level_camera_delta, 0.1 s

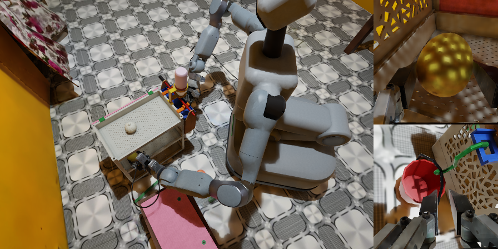R 0 1187 803, -23 71 -67, -81 -52 -27, 15. L -313 1122 443, -78 34 53, 56 0 83, 60. Camera 1366, 0 87 50, 100 0 0

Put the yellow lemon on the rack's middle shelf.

R500500500500500500501 L495504503500500500460
